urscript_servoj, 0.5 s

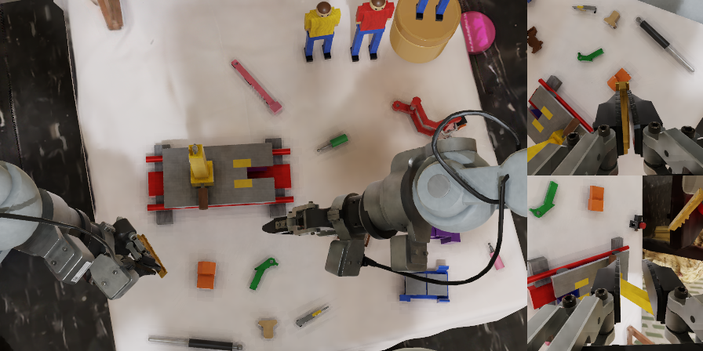R joints 16 29 -95 119 -41 5 -11, 311 -35 194, 20 68 -70, 9 70 71, 21. L joints 18 -30 39 -106 6 -25 69, 301 139 186, -20 -43 -88, -51 82 -28, 6. Camera 107 33 1359, 23 -6 -97, -25 -97 0
servoj([0.2759, 0.5007, -1.6547, 2.0788, -0.7070, 0.0880, -0.1885]) # right
rq_move(201) # right
servoj([0.3132, -0.5280, 0.6783, -1.8455, 0.1106, -0.4284, 1.1986]) # left
rq_move(241) # left

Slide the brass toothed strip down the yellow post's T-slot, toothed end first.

servoj([0.2058, -0.5788, 0.6903, -1.5874, -0.3102, -0.4618, 1.2897]) # left
rq_move(255) # left
